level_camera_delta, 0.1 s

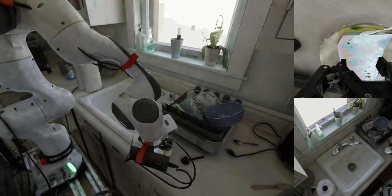R 40 538 420, 14 91 38, -94 0 34, 53. Camera 589, 0 55 84, 100 1 0

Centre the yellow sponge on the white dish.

R500500500500500500522
